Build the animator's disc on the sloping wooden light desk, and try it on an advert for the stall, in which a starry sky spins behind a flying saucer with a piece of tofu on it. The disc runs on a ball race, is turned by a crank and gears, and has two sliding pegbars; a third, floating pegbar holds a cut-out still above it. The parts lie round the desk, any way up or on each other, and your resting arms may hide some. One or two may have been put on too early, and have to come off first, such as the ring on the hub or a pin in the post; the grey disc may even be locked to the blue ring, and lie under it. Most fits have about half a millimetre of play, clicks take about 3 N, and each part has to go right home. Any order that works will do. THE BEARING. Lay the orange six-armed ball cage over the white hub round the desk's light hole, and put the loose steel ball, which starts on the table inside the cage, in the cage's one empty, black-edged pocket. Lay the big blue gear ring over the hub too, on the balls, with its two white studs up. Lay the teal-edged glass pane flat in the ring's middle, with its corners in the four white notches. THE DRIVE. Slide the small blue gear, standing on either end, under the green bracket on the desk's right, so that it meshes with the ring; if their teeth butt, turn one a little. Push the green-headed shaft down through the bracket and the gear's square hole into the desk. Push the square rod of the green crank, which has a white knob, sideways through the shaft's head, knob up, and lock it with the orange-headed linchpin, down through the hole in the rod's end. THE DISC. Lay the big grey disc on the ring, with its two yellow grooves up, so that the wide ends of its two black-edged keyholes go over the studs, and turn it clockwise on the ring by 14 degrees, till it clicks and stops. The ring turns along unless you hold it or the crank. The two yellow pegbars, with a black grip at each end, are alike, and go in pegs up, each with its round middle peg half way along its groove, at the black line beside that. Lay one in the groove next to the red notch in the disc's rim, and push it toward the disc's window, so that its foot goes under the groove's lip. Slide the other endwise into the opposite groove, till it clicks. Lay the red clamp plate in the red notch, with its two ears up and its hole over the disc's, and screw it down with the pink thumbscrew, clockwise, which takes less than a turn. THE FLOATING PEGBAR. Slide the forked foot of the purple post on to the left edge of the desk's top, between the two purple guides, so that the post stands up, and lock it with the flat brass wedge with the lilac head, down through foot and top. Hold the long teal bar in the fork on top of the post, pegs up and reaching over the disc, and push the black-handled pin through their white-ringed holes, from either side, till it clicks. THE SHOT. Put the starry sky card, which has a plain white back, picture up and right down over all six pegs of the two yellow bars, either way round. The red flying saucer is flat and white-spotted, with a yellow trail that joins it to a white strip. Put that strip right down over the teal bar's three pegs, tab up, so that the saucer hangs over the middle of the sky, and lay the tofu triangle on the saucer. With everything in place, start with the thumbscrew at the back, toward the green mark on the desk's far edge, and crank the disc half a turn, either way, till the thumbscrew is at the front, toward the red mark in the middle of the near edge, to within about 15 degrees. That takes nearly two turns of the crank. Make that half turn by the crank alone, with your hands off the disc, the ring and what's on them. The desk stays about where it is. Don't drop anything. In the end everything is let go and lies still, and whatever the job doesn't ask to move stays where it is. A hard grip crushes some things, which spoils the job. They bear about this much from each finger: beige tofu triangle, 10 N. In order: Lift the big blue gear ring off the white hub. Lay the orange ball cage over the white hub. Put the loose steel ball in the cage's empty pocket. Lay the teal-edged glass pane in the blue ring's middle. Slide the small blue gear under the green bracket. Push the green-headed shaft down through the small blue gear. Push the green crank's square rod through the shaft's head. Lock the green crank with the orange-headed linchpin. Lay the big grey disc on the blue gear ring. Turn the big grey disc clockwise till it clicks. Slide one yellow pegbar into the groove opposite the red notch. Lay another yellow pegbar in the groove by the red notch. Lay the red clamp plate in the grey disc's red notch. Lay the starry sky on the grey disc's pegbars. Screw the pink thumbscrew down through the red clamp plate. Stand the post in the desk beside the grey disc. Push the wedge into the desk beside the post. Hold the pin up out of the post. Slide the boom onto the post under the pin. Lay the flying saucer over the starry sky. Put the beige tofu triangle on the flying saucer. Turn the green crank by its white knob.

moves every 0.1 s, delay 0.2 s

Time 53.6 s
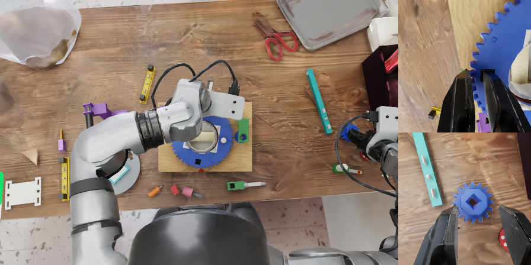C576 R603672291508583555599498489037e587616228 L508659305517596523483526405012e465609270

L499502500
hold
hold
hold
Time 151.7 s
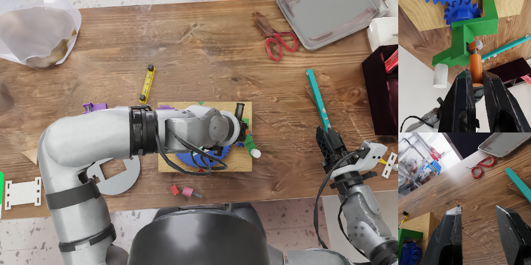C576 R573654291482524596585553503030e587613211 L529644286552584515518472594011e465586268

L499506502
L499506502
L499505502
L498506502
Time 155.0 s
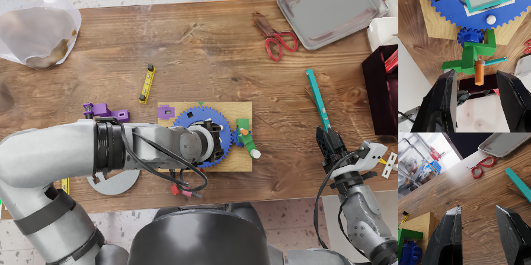C576 R573654291482524596585553503030e587613211 L514642280546585527482478596055e454579261

L474509490493478500500
L474509490493478500500
L474510490493478500500
L474511490492478500500
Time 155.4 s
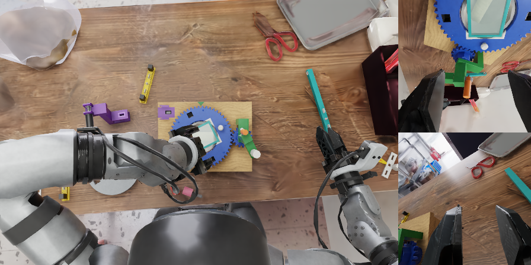C576 R573654291482524596585553503030e587613211 L505643278538586534457484589059e448579258

L475511491492478500500
L476511491492478501500e484513493
L476512491493478501500e484514493
L477510492493479500500
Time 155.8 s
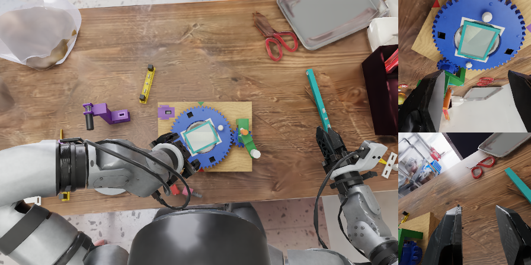C576 R573654291482524596585553503030e587613211 L496646277529588537433491574059e443582255

L478508494494479500500
L477511493493478500500
L477512492493478500500
L477512492493478500500
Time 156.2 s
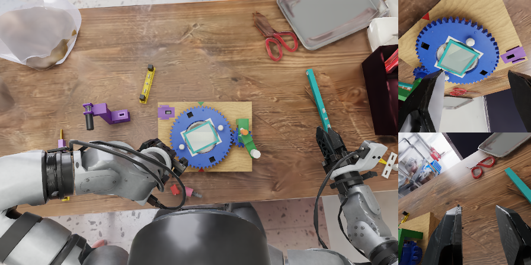C576 R573654291482524596585553503030e587613211 L488649276519590539416495553059e438585252

L478513493492479500500
L478513493492479500500
L478514494492478500500e490513490
L478514495493478499500e491513490
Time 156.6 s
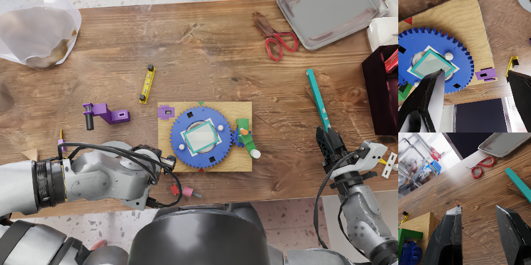C576 R573654291482524596585553503030e587613211 L480652276510592537404499530059e434588248

L480512497494478499500
L481511500495479499500
L480515497493478499500
L479517497492478500500
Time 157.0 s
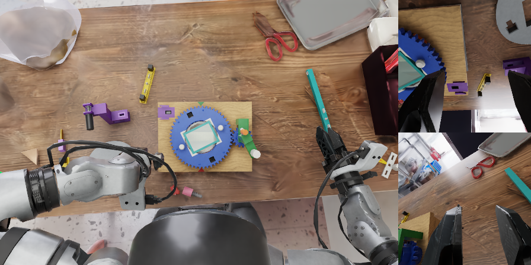C576 R573654291482524596585553503030e587613211 L472656276502594533400501502059e432592245

L479519497492478500500
L480520498493478500500
L483521499494480499500
L486521500494483499500
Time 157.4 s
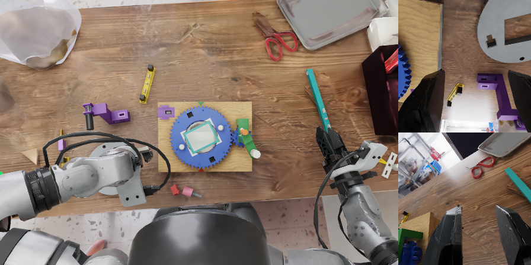C576 R573654291482524596585553503030e587613211 L464662277494596526403501474059e431594245

L490521499495488499500
L493519499496491499500e500513503
L495517498497494499500e500512502
L499509501499497499500
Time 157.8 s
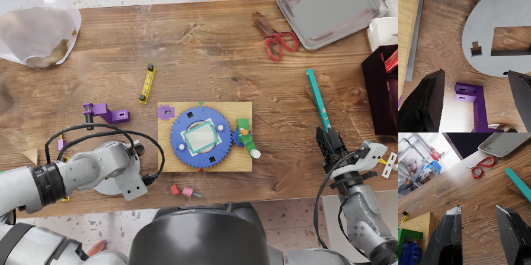C576 R573654291482524596585553503030e587613211 L459669277490598519409499458059e431597246

L502506502
L502508498
L502509497
L501508497
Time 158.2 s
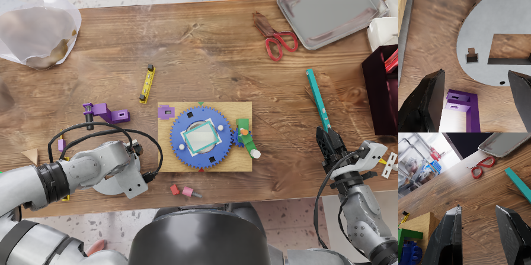C576 R573654291482524596585553503030e587613211 L459672278490598518411500454059e432599247

L501507497
L501507497
L501508496
L501506496
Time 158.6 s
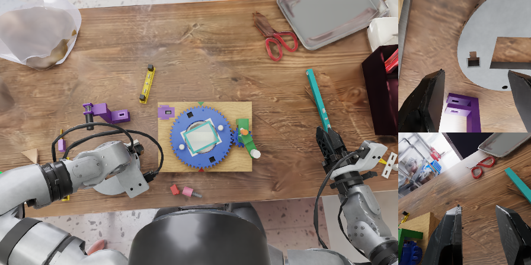C576 R573654291482524596585553503030e587613211 L459674279490598519411500454059e432600248

L501504496
L501502496
L501502495
L501502495
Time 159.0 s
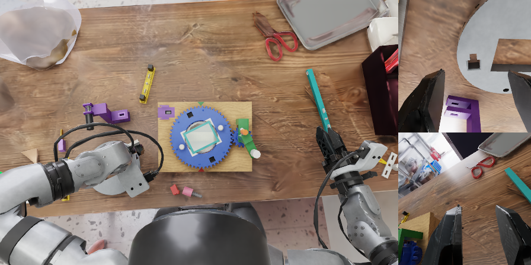C576 R573654291482524596585553503030e587613211 L459676279490598519411500454059e432601248

L502502495
L502502496
L501501497
L501501498
hold
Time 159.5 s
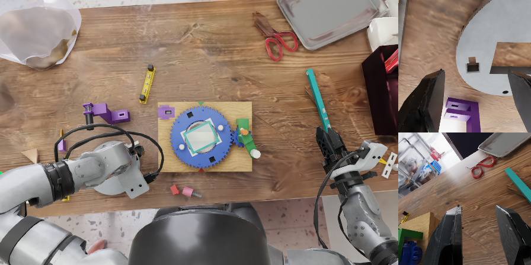C576 R573654291482524596585553503030e587613211 L459676278490598518411500455059e432601248

hold
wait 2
L500505500
L500510500
L499512501
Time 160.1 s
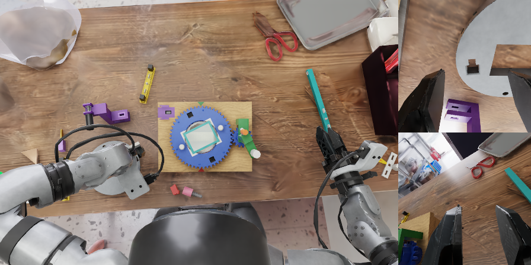C576 R573654291482524596585553503030e587613211 L459677277491598518411500455059e432602249

L498510502501500501500
L498506502
L498505502
L498505502
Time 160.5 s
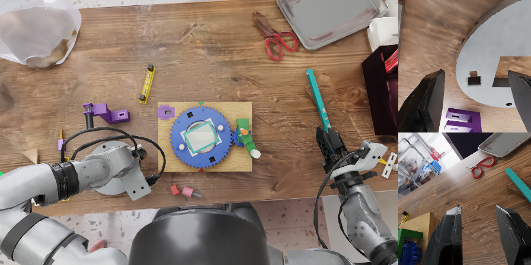C576 R573654291482524596585553503030e587613211 L459680277491598518410500456059e433604250

L498506502
L498506502
L498506502
L498503501
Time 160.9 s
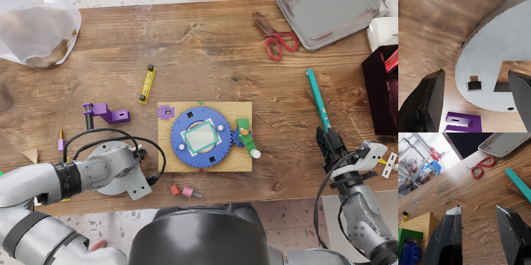C576 R573654291482524596585553503030e587613211 L459682277491598518410500456059e434605250

L498501501
hold
hold
hold
